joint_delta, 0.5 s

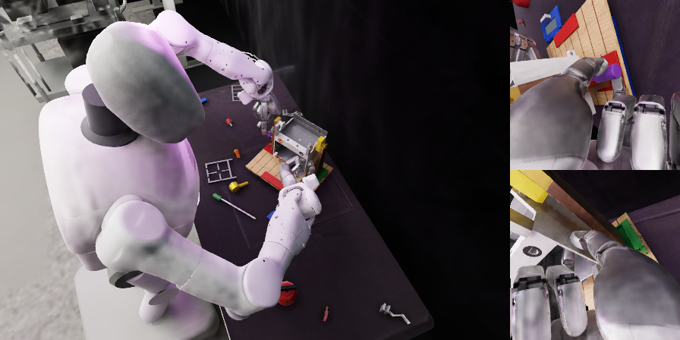R joints 61 -35 13 74 111 -29 -21, 550 -13 129, 90 44 0, 44 -90 0, 2, tips -42 -89 189, -42 -96 189, -27 -77 96, -7 -80 91, 11 -88 81. L joints 104 -35 -42 66 -20 27 -18, 484 187 92, -50 -52 -70, 61 36 -70, 14, tips -45 84 190, -45 106 191, -27 77 97, -6 80 92, 12 87 83. Camera 120 -559 1063, 22 52 -83, 92 -40 -1

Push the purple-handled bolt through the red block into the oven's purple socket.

R500500500500500500500498t500500500m500500500 L496511504492507500494486t500500500l500500500
